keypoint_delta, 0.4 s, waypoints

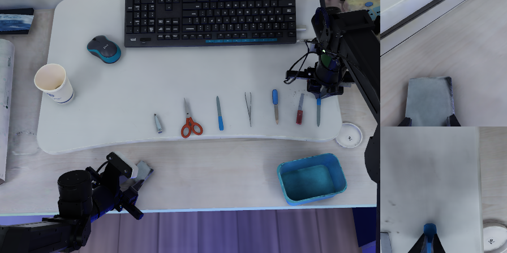R 235 852 448, 0 100 -1, 99 0 -16, 7. L -196 910 278, 53 59 61, 76 -1 -65, 29. Camera 864, -7 91 41, 100 8 0

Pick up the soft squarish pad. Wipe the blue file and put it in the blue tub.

R509453491480495518463501510 L491362514503506476546523432
